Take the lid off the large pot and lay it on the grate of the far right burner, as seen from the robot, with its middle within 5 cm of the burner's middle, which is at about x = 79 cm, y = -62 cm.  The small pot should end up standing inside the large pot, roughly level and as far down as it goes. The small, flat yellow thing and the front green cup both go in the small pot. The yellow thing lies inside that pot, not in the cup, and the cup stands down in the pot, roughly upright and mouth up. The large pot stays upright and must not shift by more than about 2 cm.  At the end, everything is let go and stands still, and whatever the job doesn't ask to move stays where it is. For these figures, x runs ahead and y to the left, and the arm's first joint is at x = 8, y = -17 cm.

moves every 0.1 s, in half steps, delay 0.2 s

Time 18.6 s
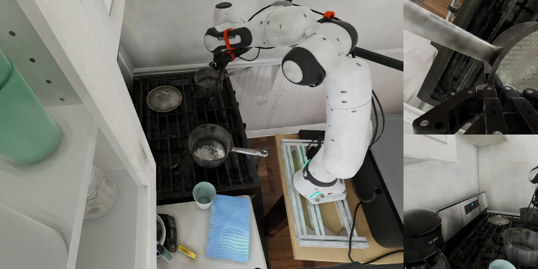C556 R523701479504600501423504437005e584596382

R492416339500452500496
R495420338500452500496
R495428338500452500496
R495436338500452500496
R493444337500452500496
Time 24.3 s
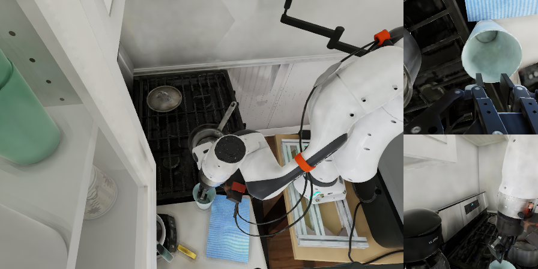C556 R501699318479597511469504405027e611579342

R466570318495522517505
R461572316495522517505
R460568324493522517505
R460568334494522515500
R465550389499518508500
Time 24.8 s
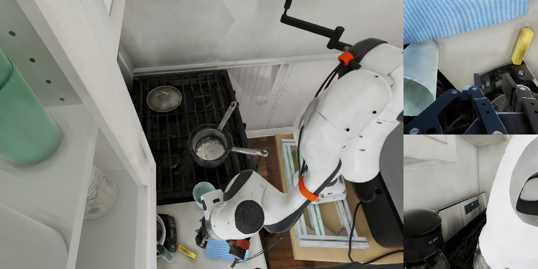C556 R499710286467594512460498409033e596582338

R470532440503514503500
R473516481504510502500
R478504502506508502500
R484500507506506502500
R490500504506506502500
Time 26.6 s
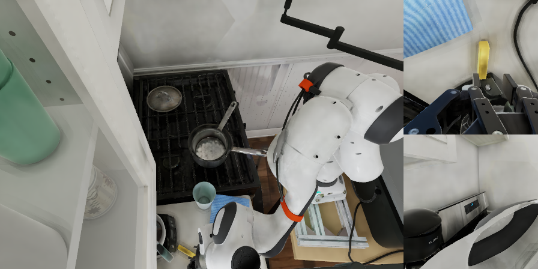C556 R492723274468593516452498412034e578592332

R465590507499496493500
R470574501497496497500
R474558494
R483536489
R491518485
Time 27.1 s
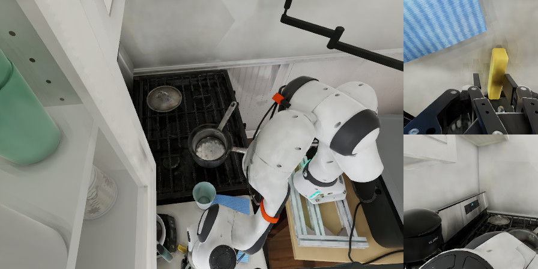C556 R487737278472594518453503412034e569599331

R495504485
R497496486
R498496488495498502466
R499498491496498500466
R501498492496498500469
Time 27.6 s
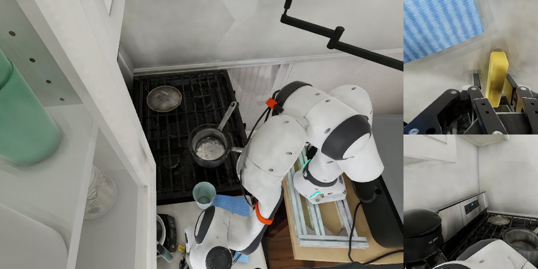C556 R486739278472594518453502412031e567601330

R500498494496500500478
R500498494496500500485
R500498494496500500485
R502498496496500500485
hold
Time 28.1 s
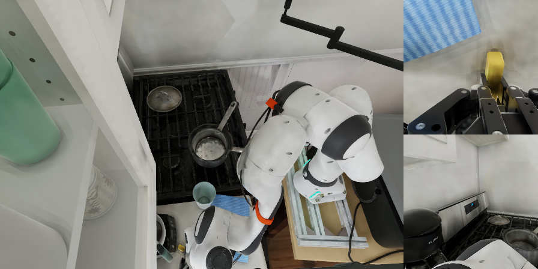C556 R486739277471594517453501412015e567601330

hold
R506500502
R506500502
R511484500
R514466497
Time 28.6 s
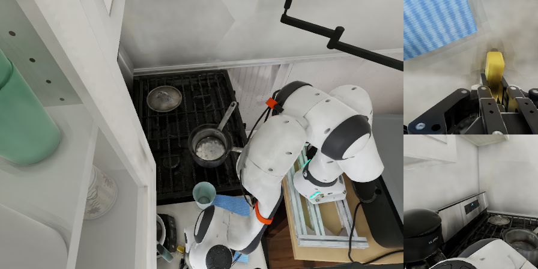C556 R486739276471595515453500412015e567600330

R523434492
R533408488
R531420493
R527444507505498498490
R522472515506498496490
R517490518507498494490
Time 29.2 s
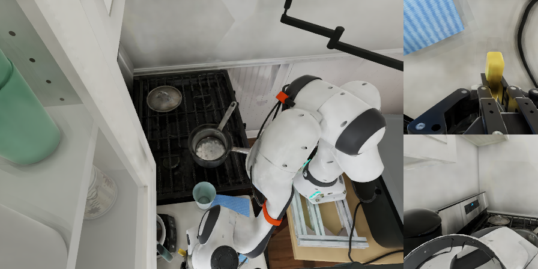C556 R488728272469594513453497412015e572597331

R513496516507498494490
R509496515507498494490
R507494509
R504492506
R501494503
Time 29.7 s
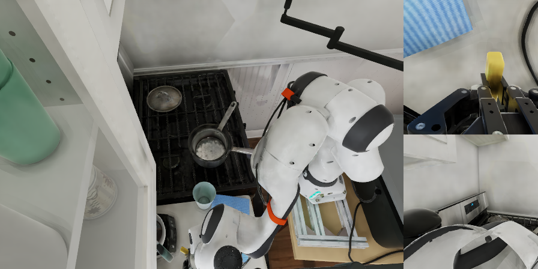C556 R490727274471595515453500412015e574595331

R499496502
hold
hold
hold
R504480528498502499490
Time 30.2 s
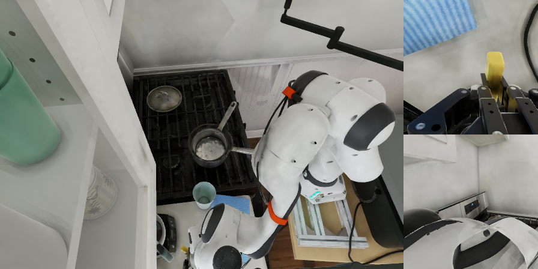C556 R490726275472595516453501411015e576593333

R508460555496502498490
R513430594493504497490
R519406622490504498490
R524392637489504500490
R528386643490502503490
R531384642490502503490
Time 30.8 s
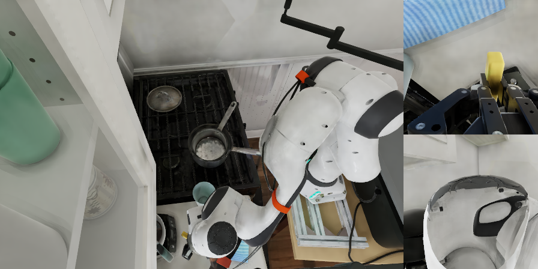C556 R491716291477596514450500413015e585587337

R532386638490502503490
R530386638490504503490
R529386641493504501490
R527390645493504501490
R526394647492504499490
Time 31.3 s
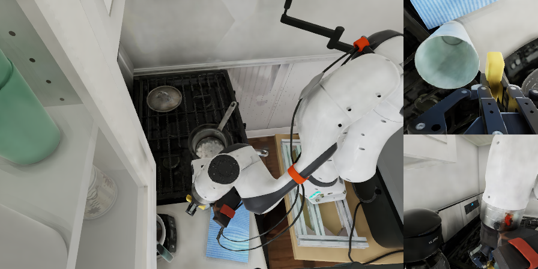C556 R496697317480598508448496415015e609579342

R525418655492504499490
R525442661492504499490
R523490661492504499490
R519528659493506497490
R517566634493506497490
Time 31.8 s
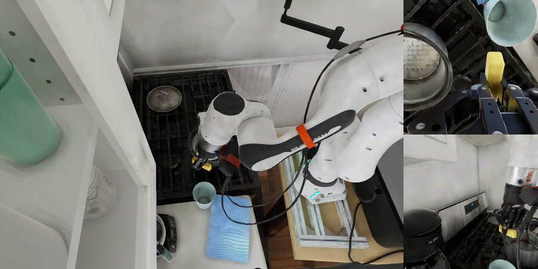C556 R502683350482598503445493417015e623578345

R506586613493504497490
R494598578
R486602555
R482602538
R483602530
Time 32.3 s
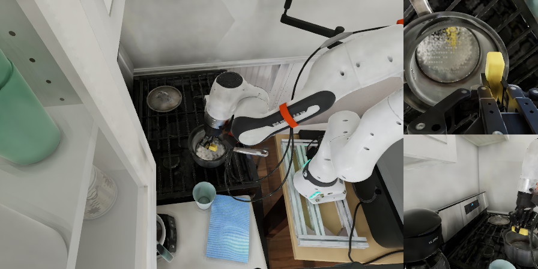C556 R507696367486599499443491418015e620578348

R484602528
R486602529502502505490
R484590528502502505490
R483576526
R480558522
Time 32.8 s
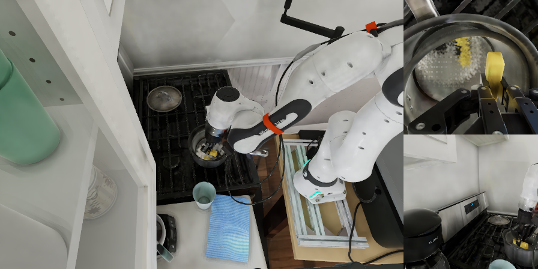C556 R508715370486599499443491418015e608579351

R481544520
R480526518502500505490
R481512516502500505490
R479504515502500505514
R479500515502502505514
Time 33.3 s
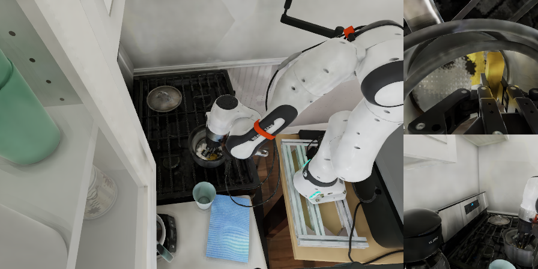C556 R509723371486599499443491418015e601580353

R479500515504502506514
R479500515504502506506
R482502512
R488504508
R490504504
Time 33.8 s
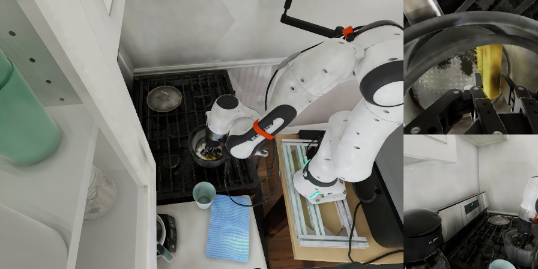C556 R507722373484599500443490419029e600580353

R493502501
R496502500
hold
hold
hold
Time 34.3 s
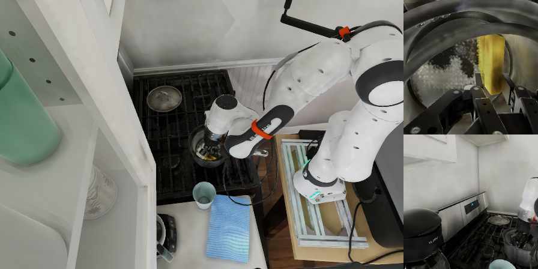C556 R506723374484599501443491418029e599581353

R502498496
hold
hold
hold
hold
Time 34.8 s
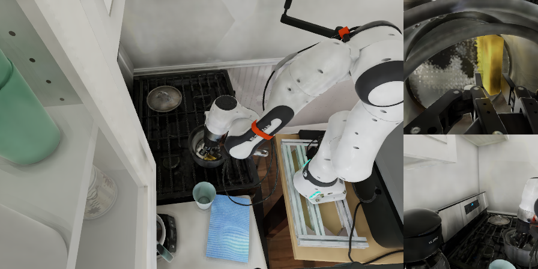C556 R506723373484599501442491419029e600581353

R509460499
R513422499
R523376496
R532342491
R529350445496480498500
R521370401494462498500
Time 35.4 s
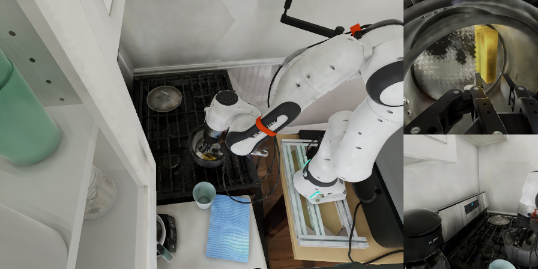C556 R506712373483599501443491419029e607579352

R510410353493438495508
R499440322491422494508
R491460321490418494509
R487470331488420493500
R490480386490444494500
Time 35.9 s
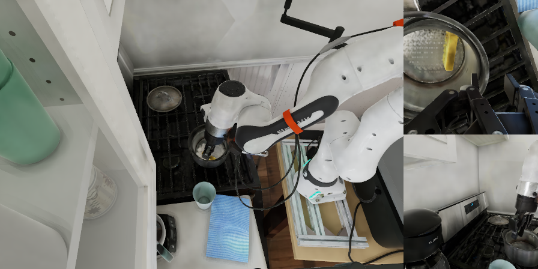C556 R506693350484599494473490404038e623577348

R493490437491466494500
R498498473493482495500
R501502487493490495500
R503502488493492495500
R503500488493494495500
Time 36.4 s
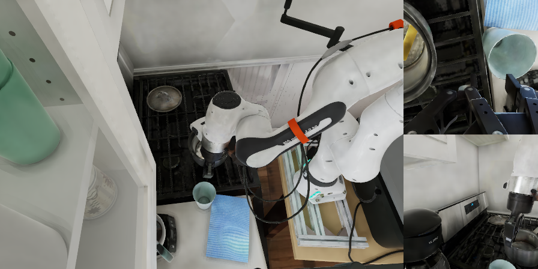C556 R504691337487599489495489401040e621577348

R501498492495496496500
hold
hold
hold
hold
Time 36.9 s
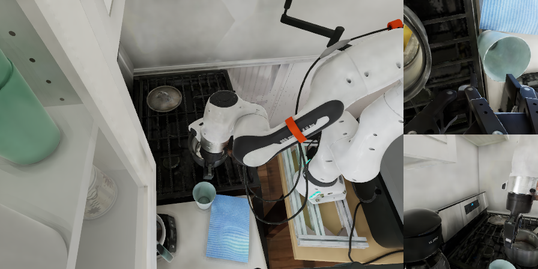C556 R505691336489599487497486401040e621577348

hold
hold
hold
R500532496500500500492
R497562490500500500492
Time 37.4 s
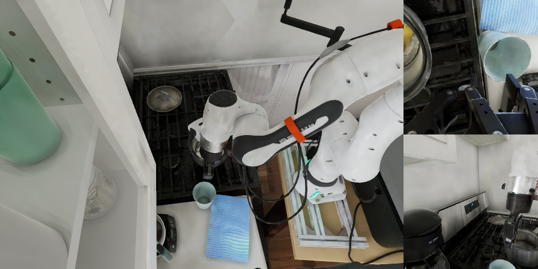C556 R505691336489599487497486401040e619578348

R495590487500500500494
R491606485
R490600487
R489586489
R489564491501500507500
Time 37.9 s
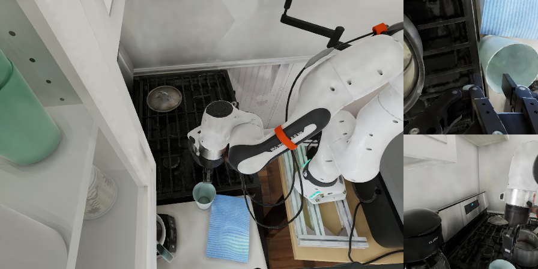C556 R504704334492599486496486401032e612578347

R490546492501500507500
R494524493501500507500
R498510495501500507500
R498500495500500506468
R498498495500500506468
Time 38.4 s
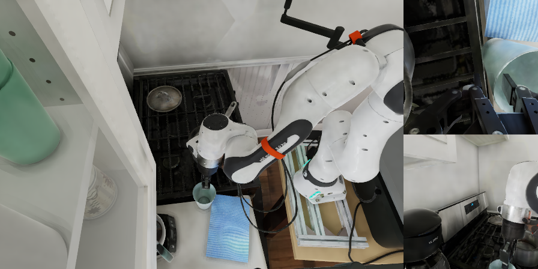C556 R503713333492599487496486401032e604579347

R500498496500500506471
R500498496501500507480
R500498496502500505489
R502500496
R503500497
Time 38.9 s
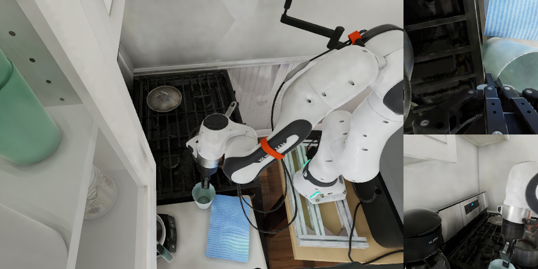C556 R502712333490599486497486401003e604579347

R504500500
R506500502
R506500502
R505500504
R503500503
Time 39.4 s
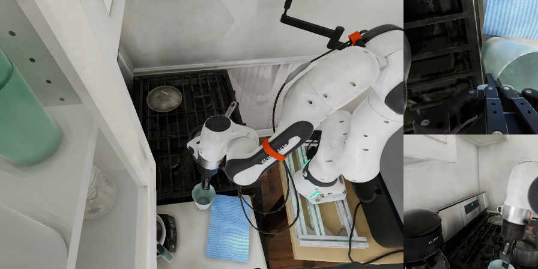C556 R503712332489598487497486401003e604579347

R503488503
R501476503
R501454503
R501432503
R502414501
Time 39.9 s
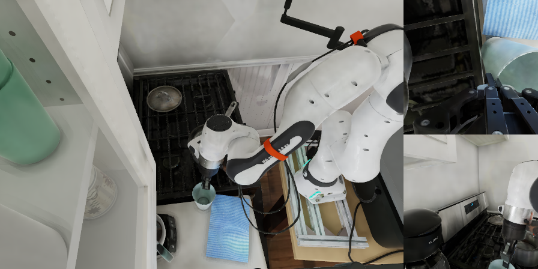C556 R503711332488598487496486401003e607579347

R501402503
R499424502
R498450504
R498476506
R498490506
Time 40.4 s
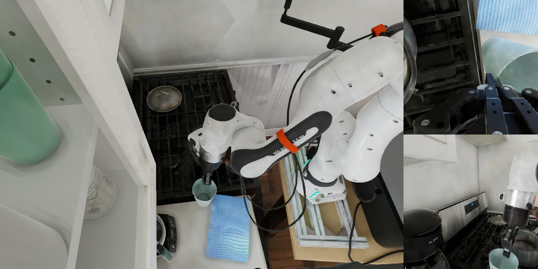C556 R503698332487598487496486401003e615578347

R498496506
R494494504
R492496503
R492498503
R494502504
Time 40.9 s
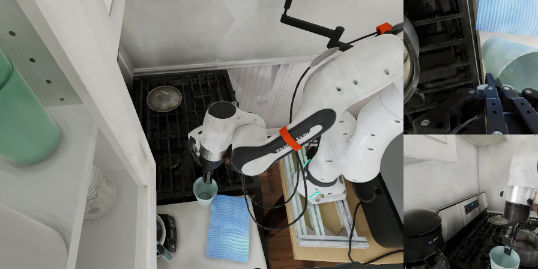C556 R504697332489599487497487401003e616578347

R497504503
R497504501
hold
hold
hold
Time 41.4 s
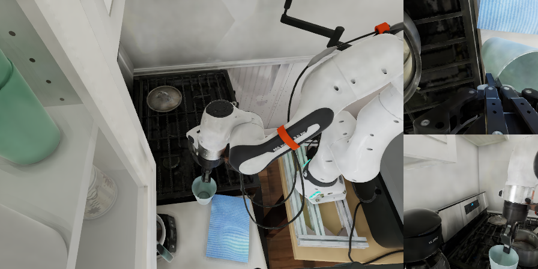C556 R503697333490599487496487401003e615578347

hold
hold
hold
hold
hold
